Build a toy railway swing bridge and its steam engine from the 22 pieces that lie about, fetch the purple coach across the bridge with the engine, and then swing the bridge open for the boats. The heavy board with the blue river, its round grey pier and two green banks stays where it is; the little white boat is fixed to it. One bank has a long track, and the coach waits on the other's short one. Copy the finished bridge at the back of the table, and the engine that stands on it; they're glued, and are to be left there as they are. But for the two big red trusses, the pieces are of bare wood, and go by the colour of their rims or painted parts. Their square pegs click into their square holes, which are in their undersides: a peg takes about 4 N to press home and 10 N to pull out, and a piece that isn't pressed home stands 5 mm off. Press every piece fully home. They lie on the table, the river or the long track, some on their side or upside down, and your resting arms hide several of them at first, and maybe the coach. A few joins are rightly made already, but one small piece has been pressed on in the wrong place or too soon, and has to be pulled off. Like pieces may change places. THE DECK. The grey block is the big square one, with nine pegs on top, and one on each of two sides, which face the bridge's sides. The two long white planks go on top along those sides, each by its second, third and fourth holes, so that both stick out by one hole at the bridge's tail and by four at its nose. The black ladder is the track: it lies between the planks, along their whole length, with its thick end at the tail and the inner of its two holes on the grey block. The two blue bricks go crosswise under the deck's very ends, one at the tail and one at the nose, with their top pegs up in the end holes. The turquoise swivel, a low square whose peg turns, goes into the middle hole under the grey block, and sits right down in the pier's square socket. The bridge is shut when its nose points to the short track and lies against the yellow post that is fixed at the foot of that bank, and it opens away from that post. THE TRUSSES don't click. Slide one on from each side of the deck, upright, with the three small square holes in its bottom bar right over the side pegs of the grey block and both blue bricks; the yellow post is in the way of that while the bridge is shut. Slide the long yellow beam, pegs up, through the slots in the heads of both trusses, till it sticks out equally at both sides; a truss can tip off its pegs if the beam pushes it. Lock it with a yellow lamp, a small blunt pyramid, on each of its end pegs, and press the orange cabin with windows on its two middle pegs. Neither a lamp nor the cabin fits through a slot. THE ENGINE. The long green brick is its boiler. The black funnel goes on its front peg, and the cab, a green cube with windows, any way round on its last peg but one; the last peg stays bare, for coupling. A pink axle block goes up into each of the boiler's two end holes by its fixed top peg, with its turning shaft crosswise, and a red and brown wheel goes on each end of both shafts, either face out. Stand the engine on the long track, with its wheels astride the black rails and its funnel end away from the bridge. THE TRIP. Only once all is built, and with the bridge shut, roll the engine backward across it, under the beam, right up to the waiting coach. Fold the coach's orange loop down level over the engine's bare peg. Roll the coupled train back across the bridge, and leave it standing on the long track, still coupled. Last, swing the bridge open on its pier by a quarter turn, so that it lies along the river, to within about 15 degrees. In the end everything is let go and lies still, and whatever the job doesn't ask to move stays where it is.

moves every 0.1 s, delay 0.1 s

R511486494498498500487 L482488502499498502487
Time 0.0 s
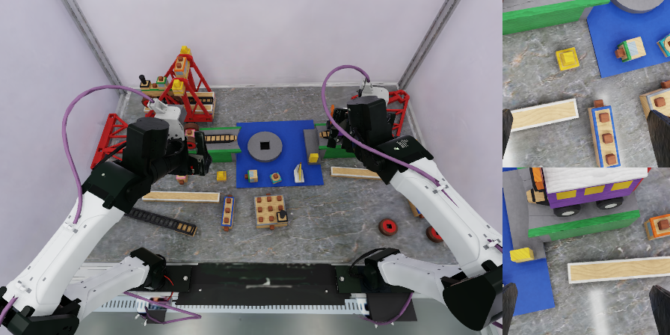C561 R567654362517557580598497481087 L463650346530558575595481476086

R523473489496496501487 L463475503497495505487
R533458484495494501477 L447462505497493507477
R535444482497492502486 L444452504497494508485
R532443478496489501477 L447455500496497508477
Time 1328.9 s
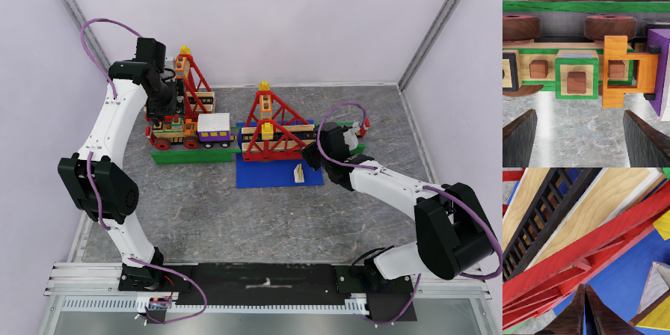C561 R539685372489563577550570449000 L441659387500587550600499502055

R505515502498503499500
R506515502498503499500
R505511500498503499500
R505508498
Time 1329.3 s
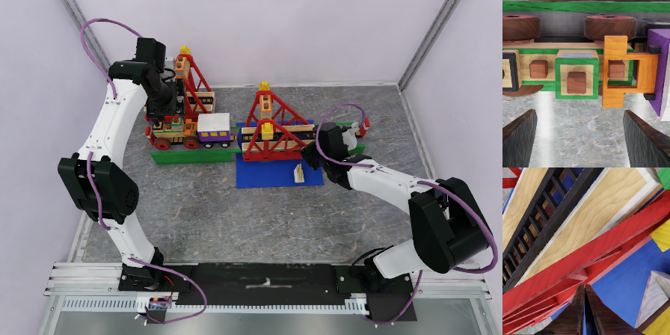C561 R539687374490564576549570448000 L441659387500587550600499502055

R504506497
R504506497
R505506497
R505506497
R504506497
R504506497
R504506496
R503506496
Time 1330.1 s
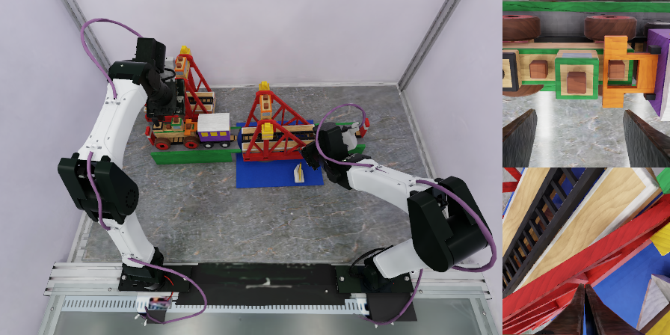C561 R539687374490563577549570448000 L441659387500587550600499502055

R503506496
R502506496
R501505496
R501503497
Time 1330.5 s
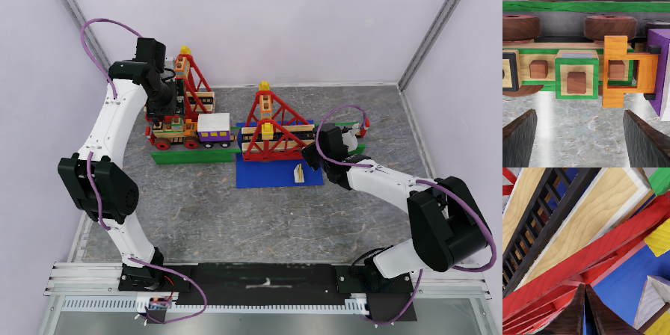C561 R540688374492564576548570447000 L441659387500587550600499502055

R500502498
hold
hold
hold
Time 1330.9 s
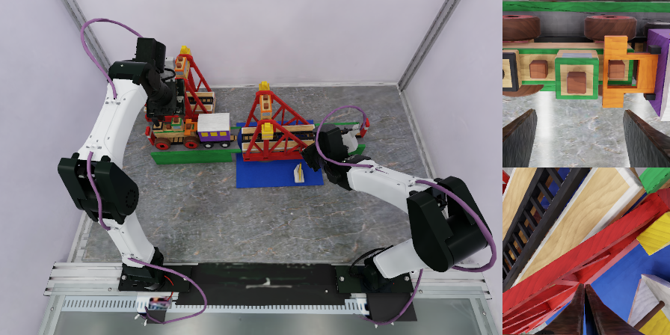C561 R540689373492565576548569446000 L441659387500587550600499502055

R500500503
R501501506
R501501508
R502499510501498500500
R501494512502496501500
R499491514503494501500
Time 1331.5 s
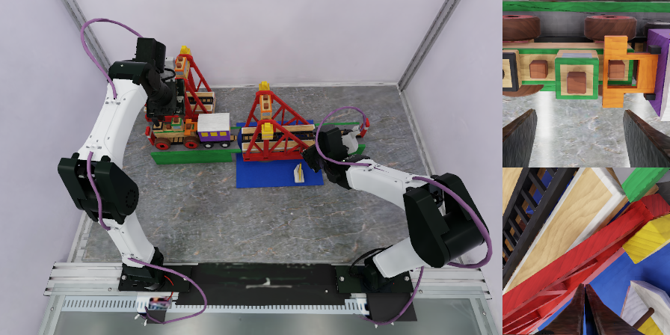C561 R542692374494567574549567444000 L441659387500587550600499502055

R497489517504492502500
R495486520504490502500
R494482524506489502500
R494479526507488503500
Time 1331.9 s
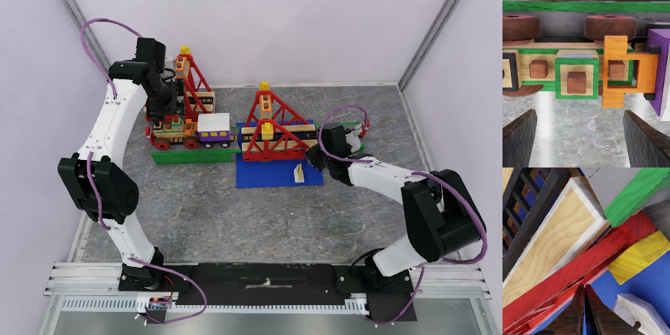C561 R544694375492569572550565443000 L441659387500587550600499502055

R494480526507487502500
R493479527507486503500
R493479529507485502500
R492478529508485503500
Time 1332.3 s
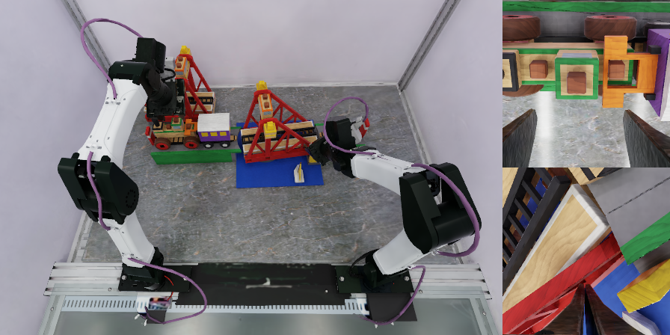C561 R546694380487569571554565447000 L441659387500587550600499502055

R491479528508485502500
R491480527508485502500
R491479527508485502500
R491479527507486503500
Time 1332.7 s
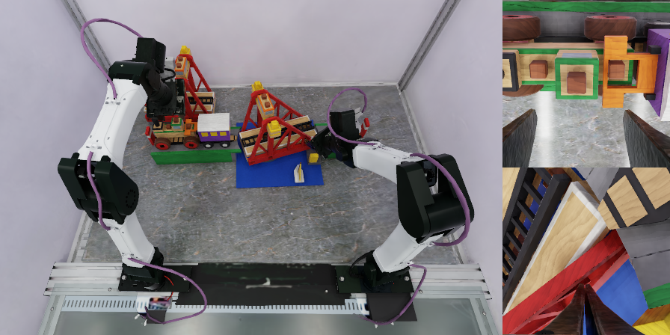C561 R546693385480568570558566452000 L441659387500587550600499502055

R491479527507486503500
R490481526507486502500
R490482524506486502500
R490484522506486502500
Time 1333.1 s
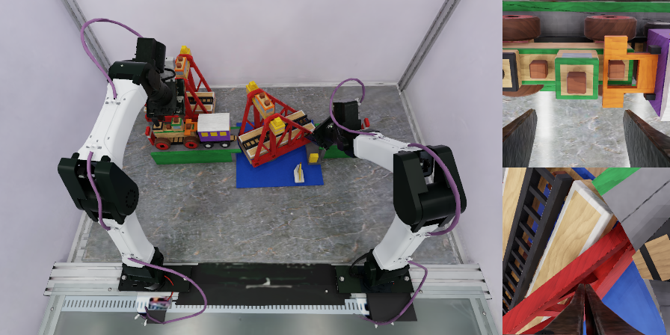C561 R546692392473567569561568458000 L441659387500587550600499502055

R492484517506488502500
R492485515506489501500
R492486514505490501500
R492485514505491501500
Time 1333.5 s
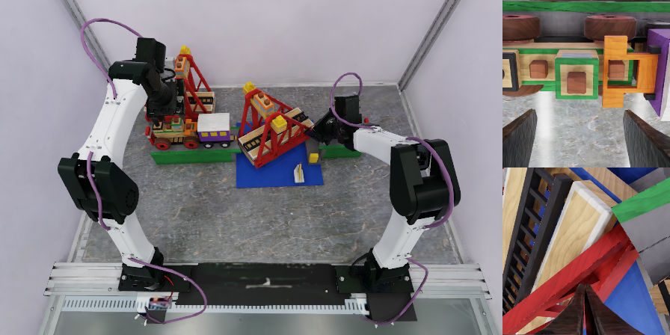C561 R545692395469566568563568463000 L441659387500587550600499502055

R493485515505491502500
R493485514505491502500
R493485516506491502500
R493485517506491502500
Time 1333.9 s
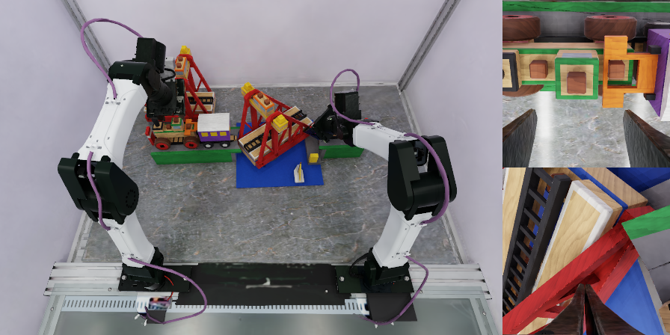C561 R545692397466567566564568465000 L441659387500587550600499502055

R493484514506492502500
R494484511506493502500
R494484509506494502500
R494484508505495502500
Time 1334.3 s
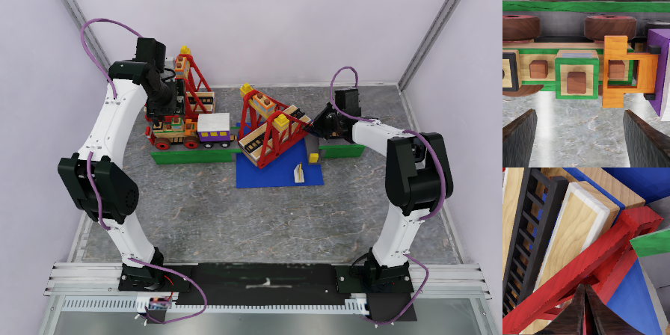C561 R544692399464566565565568467000 L441659387500587550600499502055

R494484509505495502500
R494484509505495502500
R495486508505496502500
R497490505504497501500
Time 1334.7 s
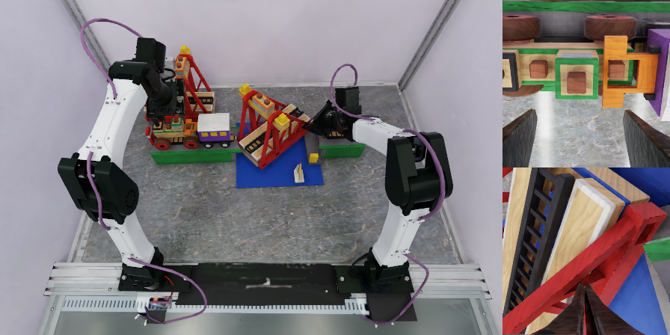C561 R544690400461565566565569470000 L441659387500587550600499502055

R499495502
R499497502
R500497502
R500497502
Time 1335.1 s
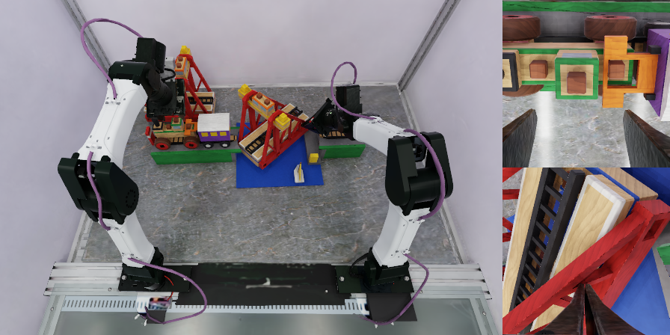C561 R543689401459564566566570473000 L441659387500587550600499502055

R500497502
R500498502
R500498502
hold
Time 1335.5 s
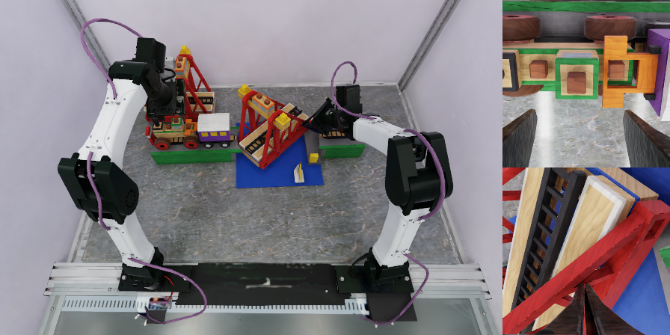C561 R543689401459563566566571473000 L441659387500587550600499502055

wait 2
R503499497
R506498495
R508498492
R509498489
R508498482499500499500
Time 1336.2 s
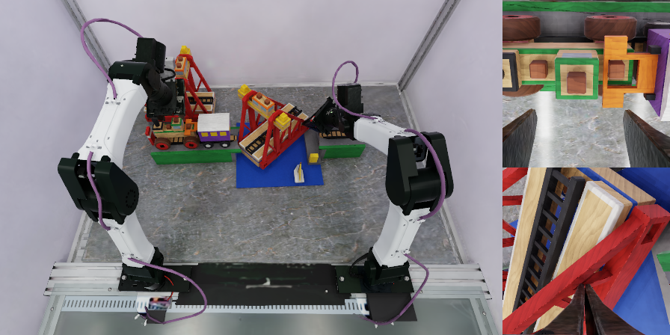C561 R544688402460562567565571473000 L441659387500587550600499502055

R506497476498500499500
R498497467496504496500
R492497462493508494500
R488504459491511493500
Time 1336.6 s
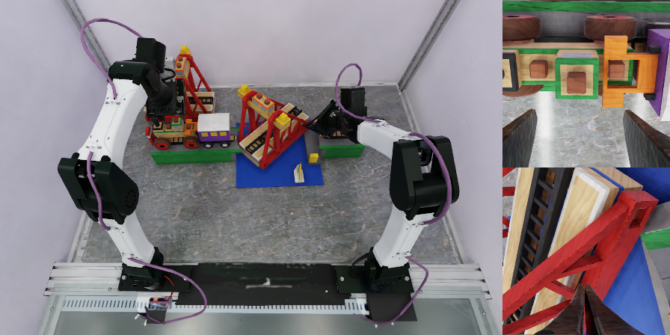C561 R546687398462563568566570472000 L441659387500587550600499502055

R482510456488513492500
R484521460486515492500
R489529464486516491500
R498526473488514493500
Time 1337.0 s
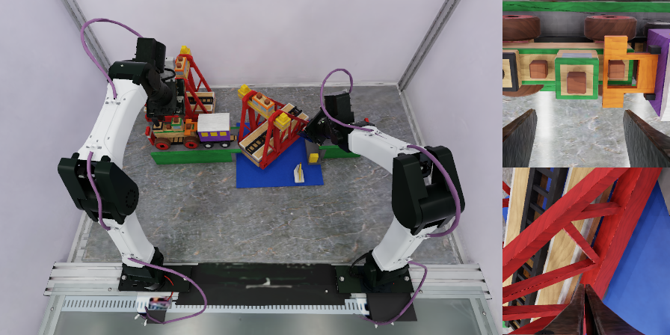C561 R537687389470568567567565464000 L441659387500587550600499502055

R504527481490512494500
R506527489492510495500
R506526490493508495500
R504529493493506496500
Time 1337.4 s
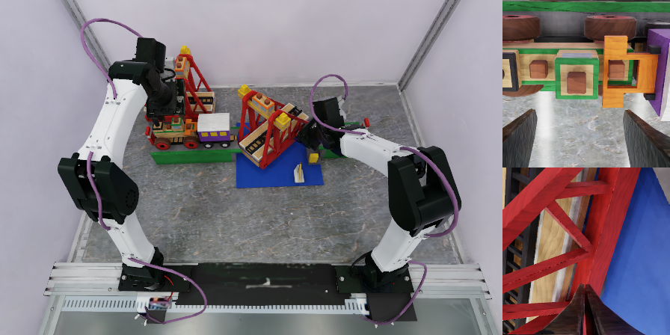C561 R535690387478571566566561457000 L441659387500587550600499502055

R503529495493504497500
R503526497494504497500
R503521497495503497500
R503515499497503498500
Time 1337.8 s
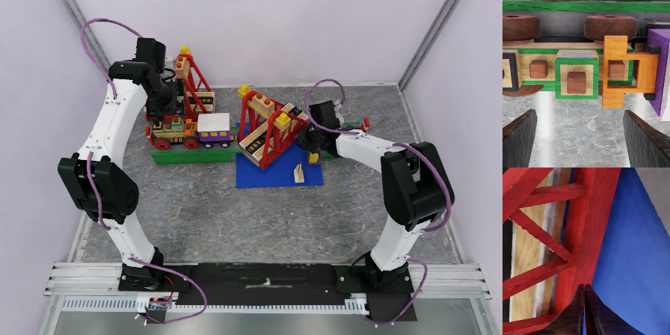C561 R535695387480574564567558453000 L441659387500587550600499502055

R502512501498503498500
R502513503498503499500
R502515504498503498500
R503514503498503498500
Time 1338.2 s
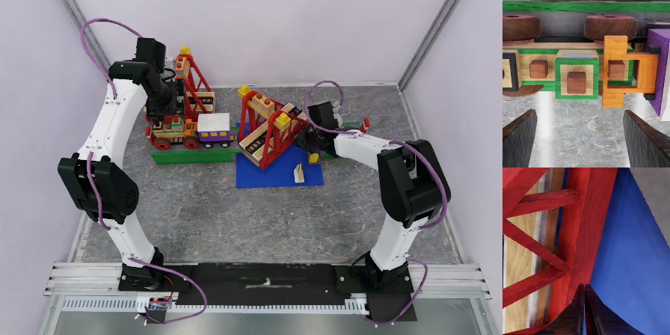C561 R535697388480575564567558453000 L441659387500587550600499502055

R503510501498503498500
R503507499498503499500
R503506499498503499500
R504506498498503498500
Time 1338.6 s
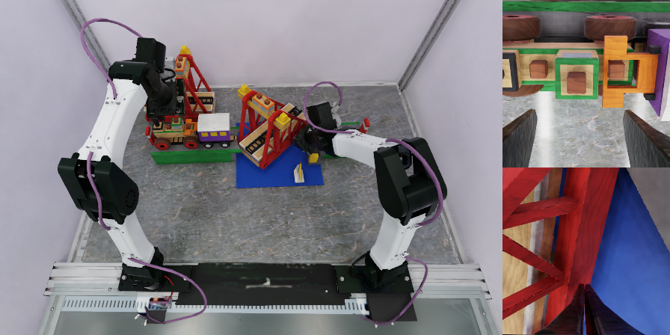C561 R535699389480575564567558453000 L441659387500587550600499502055

R504507497498503498500
R504507497498503498500
R503507497497502499500
R502506497
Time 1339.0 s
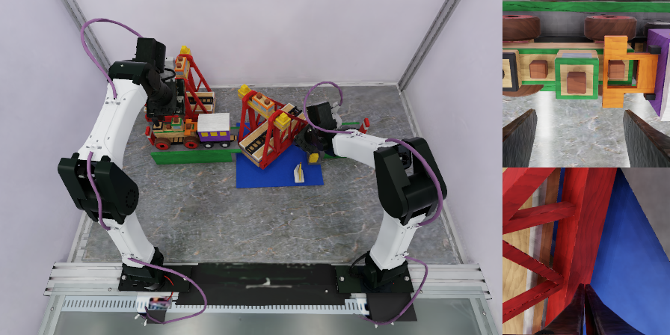C561 R535699389482575564566557452000 L441659387500587550600499502055

R501505496
R501502497
R501500498
hold
